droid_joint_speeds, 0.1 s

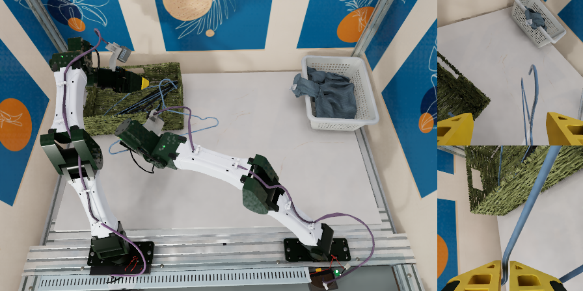R joints 67 138 133 -32 22 83, 316 264 208, 64 53 -56, -15 -63 -77, 4. L joints 9 122 129 -78 61 34, 463 232 293, 28 -84 -46, -68 -51 52, 53. Camera -167 -5 971, 50 0 -87, -2 -100 -1

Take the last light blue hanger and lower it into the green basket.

[0.00, 0.00, 0.00, 0.00, 0.00, 0.00, 1.00, 0.00, 0.00, 0.00, 0.00, 0.00, 0.00, 0.42]
